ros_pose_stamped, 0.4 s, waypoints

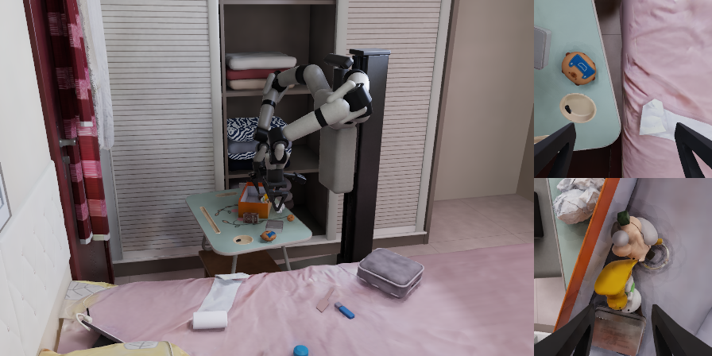R 244 -186 61, -7 32 -95, 99 -9 -10, 44. L 356 238 183, 1 0 -100, 14 99 0, 79. Camera 927 1695 851, -33 -88 -34, -94 35 0
right_pose: {position: {x: 0.2440, y: -0.1859, z: 0.0613}, orientation: {x: -0.734, y: -0.659, z: -0.082, w: 0.144}}
right_gripper: {position: 0.0443}
left_pose: {position: {x: 0.3563, y: 0.2377, z: 0.1831}, orientation: {x: 0.073, y: 0.997, z: 0.000, w: 0.003}}
left_gripper: {position: 0.0789}

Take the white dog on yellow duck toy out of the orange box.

right_pose: {position: {x: 0.2445, y: -0.1863, z: 0.0300}, orientation: {x: -0.730, y: -0.663, z: -0.084, w: 0.142}}
right_gripper: {position: 0.0451}
left_pose: {position: {x: 0.3565, y: 0.2377, z: 0.1833}, orientation: {x: 0.072, y: 0.997, z: 0.000, w: 0.004}}
left_gripper: {position: 0.0799}
